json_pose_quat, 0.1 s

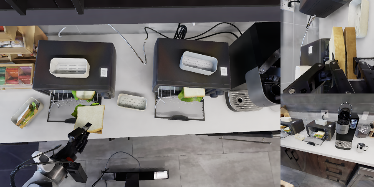R 467 195 234, 76 -46 -45, -50 3 -87, 27. Camera 452 9 963, 21 -3 -98, 0 -100 3
{"arm": {"position": [0.467, 0.195, 0.234], "rotation": [0.202, -0.503, 0.688, -0.483], "gripper": 0.027}}

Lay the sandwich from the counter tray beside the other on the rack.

{"arm": {"position": [0.470, 0.244, 0.218], "rotation": [0.216, -0.478, 0.681, -0.511], "gripper": 0.000}}
